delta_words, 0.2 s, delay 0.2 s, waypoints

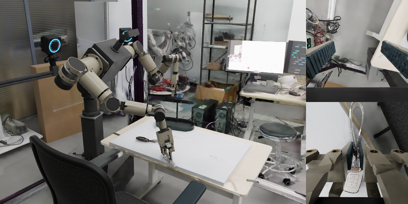R 97 864 1401, 21 98 -4, -92 18 -35, 10. L 175 738 2197, -3 100 -1, -31 -2 -95, 76. Camera 884, 0 34 94, 100 0 0

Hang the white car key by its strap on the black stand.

R left 2 up 41 away 11 tipaway 0 close 10
